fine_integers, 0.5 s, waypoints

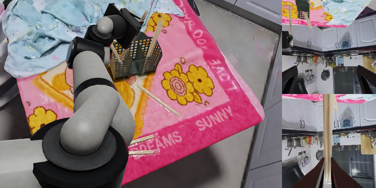R 532 78 307, 89 21 -41, -19 98 8, 9. L 274 258 450, 78 3 -62, -2 100 1, 89. Camera 226 -291 788, 35 32 -88, 84 -52 15
53201,7788,30697,-1426,19906,2092,935,27384,25808,45019,-184,22396,274,8923

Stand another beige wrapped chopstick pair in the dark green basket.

52014,10943,31557,-3491,17554,2518,465,27384,25808,45019,-184,22396,274,8907
